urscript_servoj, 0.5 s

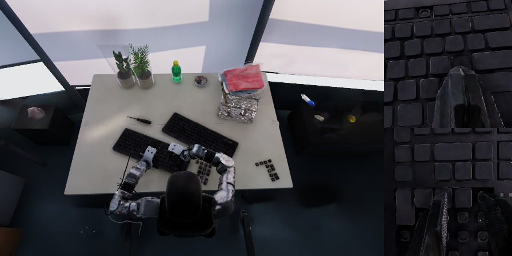R joints -69 -23 60 8 63 64 5, 290 50 32, 19 48 -86, 92 -39 -1, 30. L joints -9 53 -11 -18 -46 48 -5, 305 169 23, 68 -34 -66, -47 -88 -3, 0. Camera -108 -10 1129, 46 -2 -89, -2 -100 1
servoj([-1.2016, -0.4015, 1.0449, 0.1388, 1.0999, 1.1149, 0.0884]) # right
rq_move(163) # right
servoj([-0.1598, 0.9175, -0.1994, -0.3181, -0.7957, 0.8371, -0.0957]) # left
rq_move(255) # left

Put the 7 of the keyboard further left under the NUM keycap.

servoj([-1.1824, -0.4009, 1.0627, 0.1454, 1.0771, 1.0795, 0.0963]) # right
servoj([-0.1322, 0.9196, -0.2266, -0.3044, -0.8037, 0.8794, -0.0882]) # left
